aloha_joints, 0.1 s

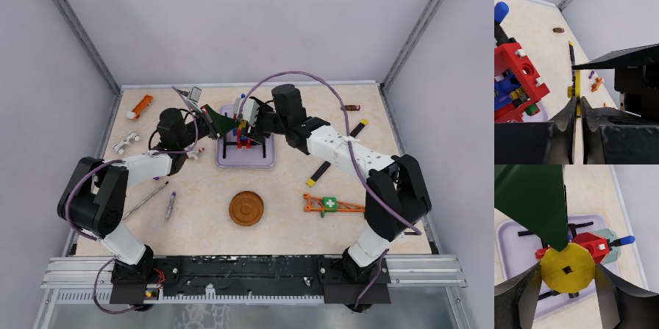R joints 31 97 73 -4 -25 -44, 401 -1 199, 45 78 -43, 86 -24 45, 58. L joints -20 98 50 47 33 -47, 399 37 209, 60 -80 -2, -52 -40 75, 5. Camera -114 -18 855, 49 2 -87, 0 -100 -2
[-0.354, 1.708, 0.873, 0.815, 0.576, -0.827, 0.05, 0.544, 1.696, 1.272, -0.065, -0.444, -0.765, 0.66]

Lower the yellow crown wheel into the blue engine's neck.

[-0.354, 1.708, 0.873, 0.815, 0.576, -0.827, 0.00, 0.544, 1.696, 1.272, -0.065, -0.444, -0.766, 0.19]
